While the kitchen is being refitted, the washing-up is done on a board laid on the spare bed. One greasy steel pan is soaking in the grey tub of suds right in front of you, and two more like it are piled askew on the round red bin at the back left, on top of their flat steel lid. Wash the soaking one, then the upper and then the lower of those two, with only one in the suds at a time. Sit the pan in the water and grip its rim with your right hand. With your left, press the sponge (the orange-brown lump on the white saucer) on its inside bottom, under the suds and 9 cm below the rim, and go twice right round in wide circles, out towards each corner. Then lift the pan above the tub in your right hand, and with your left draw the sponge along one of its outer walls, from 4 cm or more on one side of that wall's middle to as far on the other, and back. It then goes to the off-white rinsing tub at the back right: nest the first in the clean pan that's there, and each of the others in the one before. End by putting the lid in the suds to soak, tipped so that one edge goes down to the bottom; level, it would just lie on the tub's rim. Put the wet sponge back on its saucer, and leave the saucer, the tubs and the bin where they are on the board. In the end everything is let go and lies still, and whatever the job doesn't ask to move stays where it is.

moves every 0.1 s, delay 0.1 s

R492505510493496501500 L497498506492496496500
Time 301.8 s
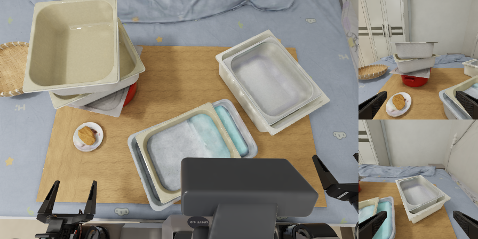C574 R598611261496547588600498505094 L433627241498525597600498502094

R484511519486491502500 L494497512483492492500
R473520531477486504500 L490497519475487489500
R467527536471483505500 L488499523470485488500
R463535538469483505500 L486503528468482489500
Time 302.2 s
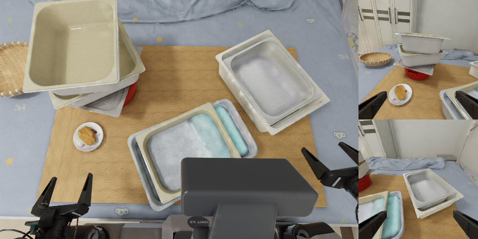C574 R590614268482562577598504519094 L430625246491545589598487517094

R462541536469484504500 L488507532468482489500
R459546529469484504500 L488515533468481491500
R459548525470484503500 L492520535468483492500
R459551518472485503500 L486527534468479495500
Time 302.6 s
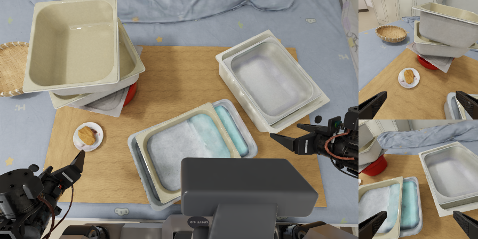C574 R575626281464583543591521535094 L425626257480576562586484548094

R458553514473486503500 L484531534469478497500
R457553507479490501471 L484541532469479499500
R456552505486493500471 L483547532470479501500
R463542499492496500460 L482557530486489503486
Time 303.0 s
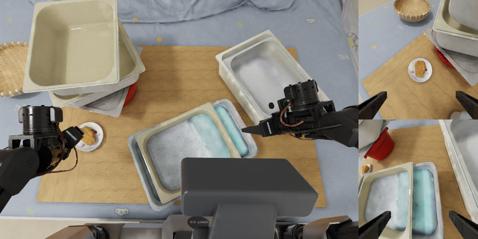C574 R559643286456589512584536541075 L418635269471593523567503575094

R470534497496498500474 L480564529502499504486
R484519496498499499487 L483556513510505503482
R495510495497499499500 L486544506513507503489
R501504497 L493525498507504502494
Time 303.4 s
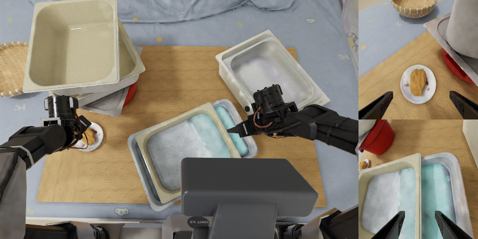C574 R549653286455589507583538541043 L411655282466589529566501575075

R501503497 L498511493
R501502498 L500503497
R501502498
R501502499 L500502499
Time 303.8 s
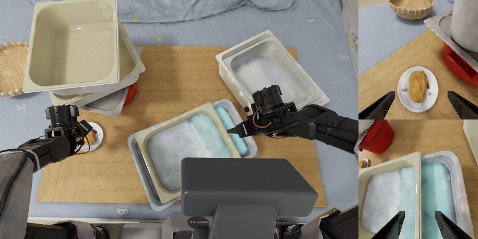C574 R549654286456589507583538541043 L410659281465588533567499574072

R501501498 L500502499
L500501499
L500501499
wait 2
R494511500 L497513502
R489522500 L493525504500500499500
R486530498500499499500 L490539504498501498500
R486531497 L488546504497501498500
R487528498 L490542502497500499500
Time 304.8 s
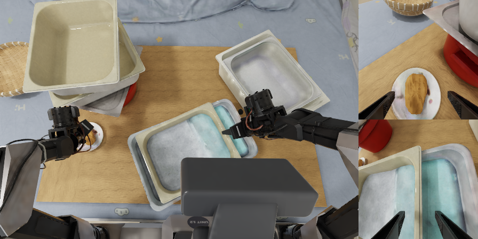C574 R545661286455589507583538541043 L407668284467588535569497573072

R489526499 L493536498497499500500
R490524499499500499494 L497527498
R490523500499500499494 L498523499
R493515499 L498521499498499500500
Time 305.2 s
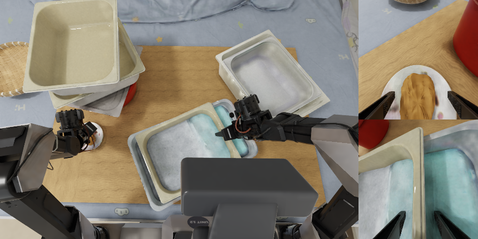C574 R541670286456589507583538541039 L404680285467588534569498573072

R497507499 L499520499
R499502500500500499463 L500513498498500500460
R499500501500500500463 L500506498498500500460
R499499501500500500478 L500501499499500500469
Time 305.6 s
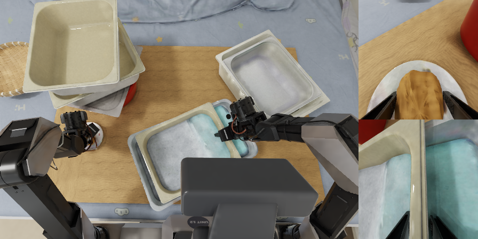C574 R540673286457590506583537541020 L404686285467589532568499573052

R500500500500500501485 L500500500500500500484
R499500500500500501485 L500500500500500500484
R499499500500500501485 L501500500500500500484
L502487499
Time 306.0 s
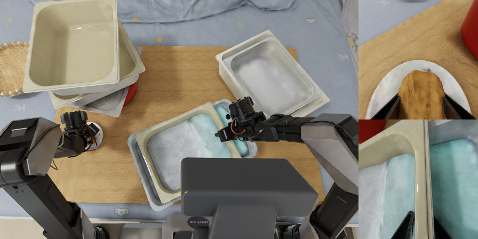C574 R539673286457590506583537541016 L404686285467589532568499573045

L502474498501500499490
L505457498
L508446500505500501490
L520440499505504502490
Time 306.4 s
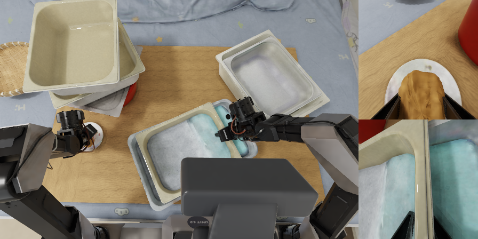C574 R540673286457590506583537541016 L405678282468590528568501573045

L531438498504508502490
L549454502504520501490
L562472505504529500490
L570488502500534499490
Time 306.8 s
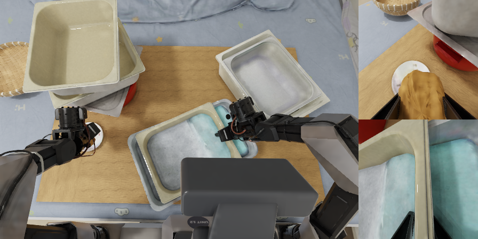C574 R540673286457590506583537541016 L419660281472589536580501560045

L571494498498535499490
L571495500499535498490
L571495500499535498490
L572496501498535499490
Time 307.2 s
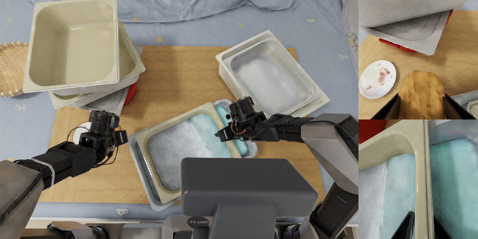C574 R540673286457590506583537541016 L447658281492590542599502515045

L571499500497535500490
L571499500498534499490
L571500499497534499490
L572500499497534499490
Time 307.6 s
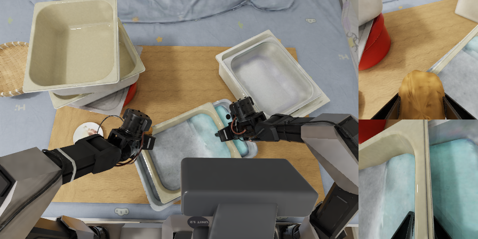C574 R540673286457590506583538541016 L474656281512591539594502467045

L572500500497534499490
L561501499497528500490
L550502499498523500490
L528503499499513500490
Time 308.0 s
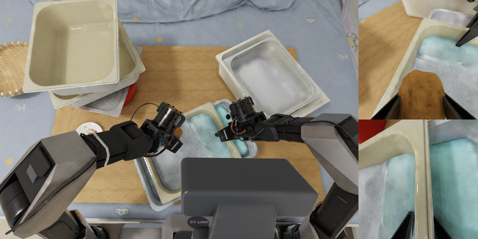C574 R540673286457590506583538541016 L498656281527593527572500430045

L511502500499503500490
L502501499
L501499501
L501498501
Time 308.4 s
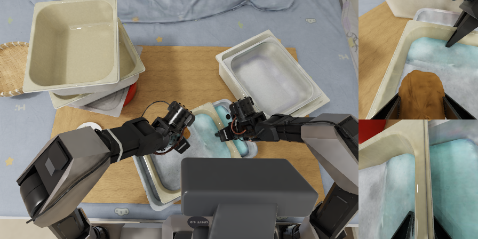C574 R540673286457590506583538541016 L503657281528593524566499425045

L500498501
hold
L503514500501503499490
L506528500500507500490
L507548497499511502490
L508561497498512503490
